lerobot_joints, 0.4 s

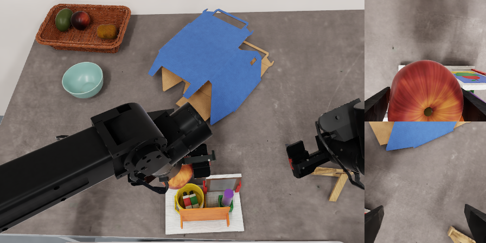R joints 17 51 50 -48 -4 -5, 249 -222 192, 59 25 -77, 39 -92 0, 86. L joints -57 90 79 -65 -8 -60, 203 45 160, 23 -12 -97, 7 -99 13, 71. Camera -1 1 710, 50 5 -87, 0 -100 -5
{"right_j1.pos": 17.3, "right_j2.pos": 51.2, "right_j3.pos": 50.1, "right_j4.pos": -47.9, "right_j5.pos": -3.7, "right_j6.pos": -4.9, "right_grip.pos": 98, "left_j1.pos": -56.7, "left_j2.pos": 90.1, "left_j3.pos": 79.5, "left_j4.pos": -65.1, "left_j5.pos": -8.4, "left_j6.pos": -59.8, "left_grip.pos": 81}

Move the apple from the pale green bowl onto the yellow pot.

{"right_j1.pos": 17.3, "right_j2.pos": 51.2, "right_j3.pos": 50.1, "right_j4.pos": -47.9, "right_j5.pos": -3.7, "right_j6.pos": -4.9, "right_grip.pos": 98, "left_j1.pos": -65.0, "left_j2.pos": 92.1, "left_j3.pos": 77.7, "left_j4.pos": -62.3, "left_j5.pos": -11.3, "left_j6.pos": -66.3, "left_grip.pos": 62}
